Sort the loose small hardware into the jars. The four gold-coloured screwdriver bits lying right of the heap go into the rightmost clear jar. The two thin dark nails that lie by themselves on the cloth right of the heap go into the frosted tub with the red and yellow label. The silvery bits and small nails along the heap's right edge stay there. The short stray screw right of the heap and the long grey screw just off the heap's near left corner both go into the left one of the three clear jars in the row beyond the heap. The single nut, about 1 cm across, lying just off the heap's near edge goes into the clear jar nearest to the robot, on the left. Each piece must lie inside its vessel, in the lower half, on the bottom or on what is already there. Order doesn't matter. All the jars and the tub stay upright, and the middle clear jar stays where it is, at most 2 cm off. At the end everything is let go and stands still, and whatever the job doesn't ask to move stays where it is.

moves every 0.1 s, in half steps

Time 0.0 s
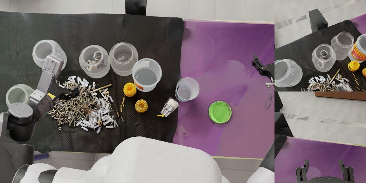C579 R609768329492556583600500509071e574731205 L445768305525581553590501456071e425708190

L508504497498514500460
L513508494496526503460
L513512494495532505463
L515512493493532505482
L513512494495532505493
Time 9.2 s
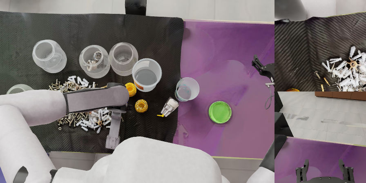C579 R609768329492556583600500509071e574731205 L486818289500600500401500511012e420708273

L502508498498480500500
L500506500500480500500
L500506498500476500500
L499506496500480500500
L500506500500492500500
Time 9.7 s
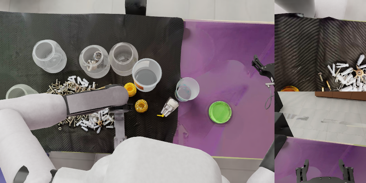C579 R609768329492556583600500509071e574731205 L486820288500600500400500494012e420710271

L500506500
L502504500
L502504500
L502504500
L500504500
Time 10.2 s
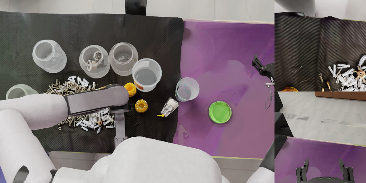C579 R609768329492556583600500509071e574731205 L486821289500600500400500493012e420710271

L500506500
L500506500
L500506498
L500500500
hold
L500498500
L500496500
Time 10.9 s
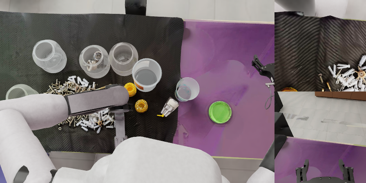C579 R609768329492556583600500509071e574731205 L486822289500600500400500494011e421710271

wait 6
L500502500
L500504500
L500506500500500500495
L500504498500500500495
L502502498500500500495
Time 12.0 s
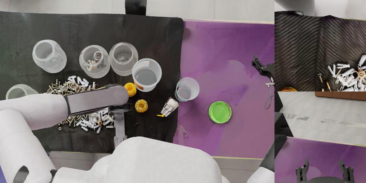C579 R609768329492556583600500509071e574731205 L486822289500600500400500493004e421710271

hold
hold
hold
hold
L500502498500500500508
hold
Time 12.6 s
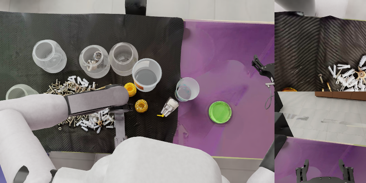C579 R609768329492556583600500509071e574731205 L486822289500600500400500493003e421710270

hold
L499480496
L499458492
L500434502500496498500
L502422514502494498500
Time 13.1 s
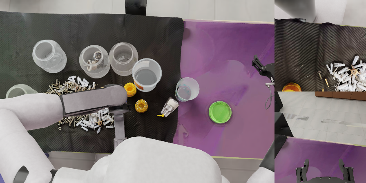C579 R609768329492556583600500509071e574731205 L485815287500600499400499492004e417708270

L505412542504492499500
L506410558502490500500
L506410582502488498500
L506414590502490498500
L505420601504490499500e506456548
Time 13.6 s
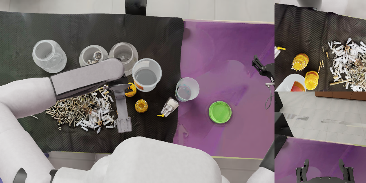C579 R609768329492556583600500509071e574731205 L487791303500600498401500483001e415700276

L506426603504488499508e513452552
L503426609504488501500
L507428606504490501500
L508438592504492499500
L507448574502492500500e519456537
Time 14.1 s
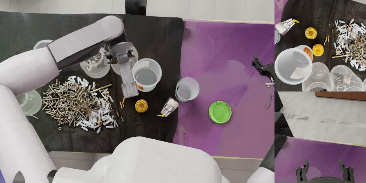C579 R609768329492556583600500509071e574731205 L488776324500600499403500475000e419692286

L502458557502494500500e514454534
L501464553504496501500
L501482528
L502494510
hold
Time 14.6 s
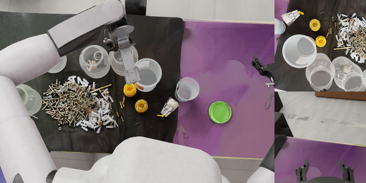C579 R609768329492556583600500509071e574731205 L488770333500600500404500471000e421686291

hold
L498500490500498500514
L498502478500496500510
L495504472500498500505
L496506474500498500500e486472502
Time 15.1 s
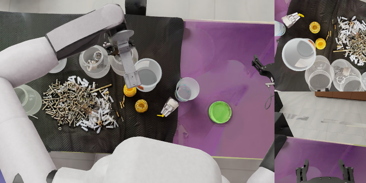C579 R609768329492556583600500509071e574731205 L488770329500600500405500469011e419686290

L496506476e489464508
L491502485
L494502489
L496502487500498500500
L498502486e495470507
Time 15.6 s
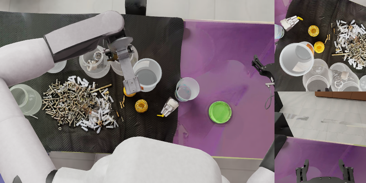C579 R609768329492556583600500509071e574731205 L488771325500600500405500468010e418681291

L497504484e498464511
L493500493502498502500
L496500490
L498502490
L498502490e501474508
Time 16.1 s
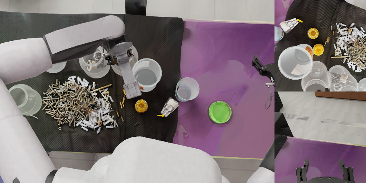C579 R609768329492556583600500509071e574731205 L487771322500600500406500467010e417677292

L498502490e502470510
L495500495
L499500492500498500500
L498502490
L498502490e503480506
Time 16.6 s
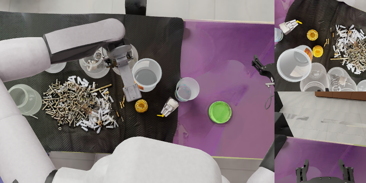C579 R609768329492556583600500509071e574731205 L487771321500600500406500466010e417674293

L498504488e503476508
L497500494
L499500492
L501500494
Le502490502
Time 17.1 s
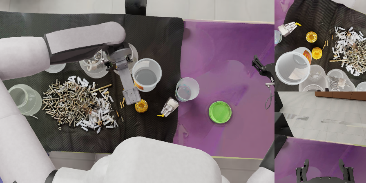C579 R609768329492556583600500509071e574731205 L486772318500600500406500466010e417671293

Le503490504
hold
hold
L500524488500498500500e502510500
L497580458498494500500e510538498
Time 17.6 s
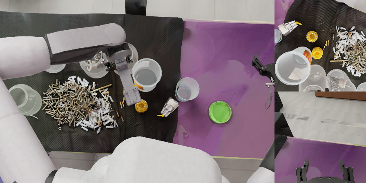C579 R609768329492556583600500509071e574731205 L487773319500600501406501465010e418670294

L486646411496496503500e517572493
L477682368494498503500e521596482
L476678342494502503500e522600474
L480644349496504501500e519588470
L487588391496506499500e512558476
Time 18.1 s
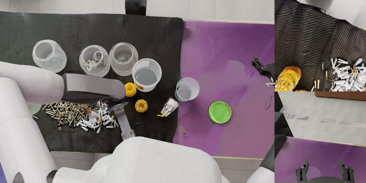C579 R609768329492556583600500509071e574731205 L484811291500600501407501464010e422690289

L491536449e504524487
L498508490
L500502502
hold
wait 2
L500506500
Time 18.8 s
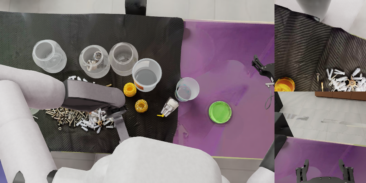C579 R609768329492556583600500509071e574731205 L482816285500600500406500466010e423693288

L500510500
L500512498
L502510498
L502510498
L502510500
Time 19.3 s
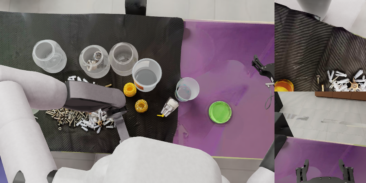C579 R609768329492556583600500509071e574731205 L483818285500600500406500466010e424695288

L500510498
L500506498
L500506498
L502508500
L502510498
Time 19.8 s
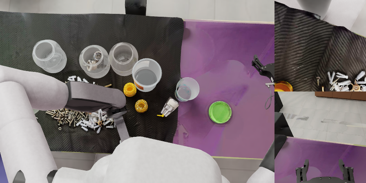C579 R609768329492556583600500509071e574731205 L483821285500600500406500466010e425696287

L500510498
L500506498
L500504498
L502506498
L500506498500500500495
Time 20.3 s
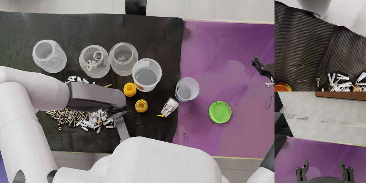C579 R609768329492556583600500509071e574731205 L482822285500600500406500465010e425697287

L502506498500500500495
L500502498500500500495
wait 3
L500500498500500500508
hold
L498476500
L498452502
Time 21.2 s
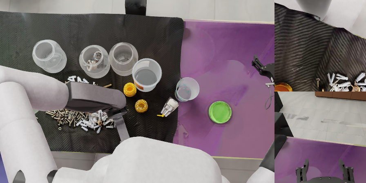C579 R609768329492556583600500509071e574731205 L483819284500600500406500466004e424695288

L501432520500508500500
L506422533500516500500
L509416561502522500500
L510416579502526500500
L511416596504526499500
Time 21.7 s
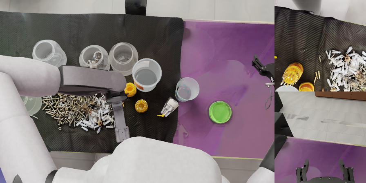C579 R609768329492556583600500509071e574731205 L484802294500600499402499481004e421684292

L513416597504526499500
L511418598502524500500
L511418598502524500500
L512418601504526499500
L514420601504526499500
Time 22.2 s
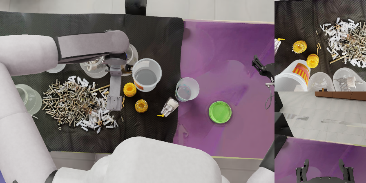C579 R609768329492556583600500509071e574731205 L487780318500600499400500508004e423670297

L511438583504520499500
L509454565504514499500
L506466548500512500500
L506466546500510500500
L505480530
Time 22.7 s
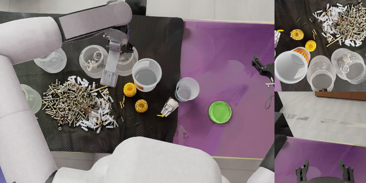C579 R609768329492556583600500509071e574731205 L488770331500600499402500520004e427664299

L504492511
hold
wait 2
L500510500
L500522502
L498530500
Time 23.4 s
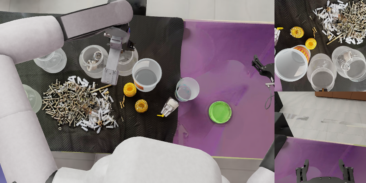C579 R609768329492556583600500509071e574731205 L489772333501600500402501520004e428665300

L498532500
L498532500
L498532500
L498532500
L498530502
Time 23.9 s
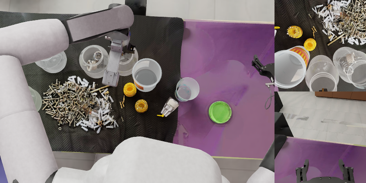C579 R609768329492556583600500509071e574731205 L489779334501600500402501520004e430669300

L498530500
L498530500
L498524498
L498518500
L498516500
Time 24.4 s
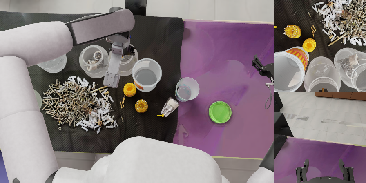C579 R609768329492556583600500509071e574731205 L489785334501600500402501520004e432673301

L498514500500500502514
L498512500500500502506
L500504500
L498498500
L498476498
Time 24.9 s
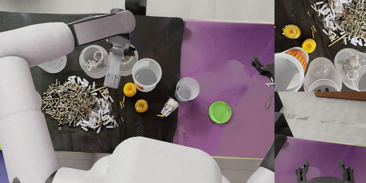C579 R609768329492556583600500509071e574731205 L489787333500600500402500520010e433673301

L497456494502502500500
L497450482502512500522
L496456466500520500522
L494454442500530500514
L491450424500536500500
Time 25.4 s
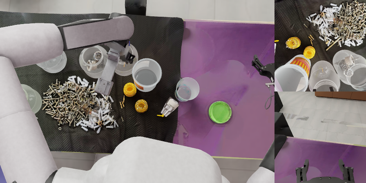C579 R609768329492556583600500509071e574731205 L488774324500600500407500537031e426666299

L493460436500528500500
L493472459500520500500
L495486481500510500500
L497496496
hold
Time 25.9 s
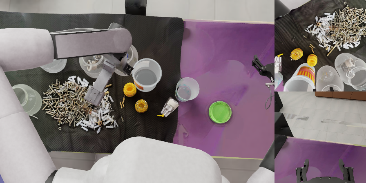C579 R609768329492556583600500509071e574731205 L487770316500600500412500548031e422663297

hold
L498508500e502502500
L498528498502508502500e509508505
L497554492505516503500e522516510
L497578480505524505500e533524515
L495594470503532506500e542532517
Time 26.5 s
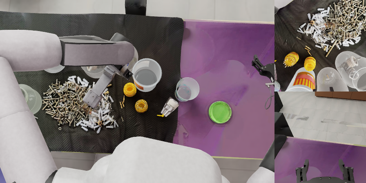C579 R609768329492556583600500509071e574731205 L487782315499600504420497560031e427666299

L495604458501538504500e547536516
L493606448501544504500e551540513
L491602439498550502500e550542509
L492594430494552501500e550540507
L488580431492548501500e547538504
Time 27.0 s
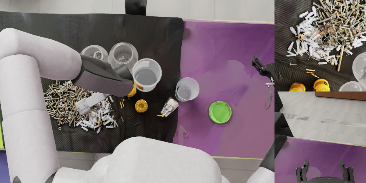C579 R609768329492556583600500509071e574731205 L486806302501600504453497588031e438675302

L489566437492542501500e541534501
L489548449494534503500e530526499
L492528467496520501500e520516499
L498512486498508500500e508506501
L498504498
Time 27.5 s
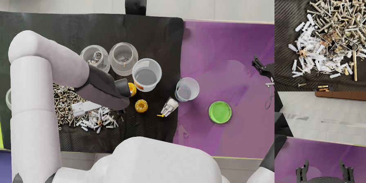C579 R609768329492556583600500509071e574731205 L485815293500600500472500596031e444680302

hold
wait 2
L500506502
L500510502
L500512500e478524488
L500510500e471528485
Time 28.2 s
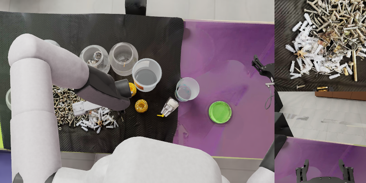C579 R609768329492556583600500509071e574731205 L485816293500600501474499597031e443682301

L499510496
L500510500
L498510502e479524485
L500508502e473528482
L499510496
